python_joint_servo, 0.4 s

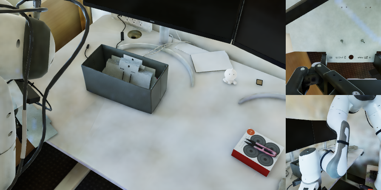R joints -2 25 37 -139 -37 156 -86, 357 312 3, -1 0 -100, -43 -90 0, 79. Camera -72 -336 915, 62 25 -74, 38 -93 0
arm.servo_j([-0.026, 0.443, 0.651, -2.427, -0.654, 2.717, -1.498])
arm.gripper.move(0.079)

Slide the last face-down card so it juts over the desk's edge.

arm.servo_j([-0.033, 0.438, 0.656, -2.428, -0.645, 2.713, -1.511])
arm.gripper.move(0.067)
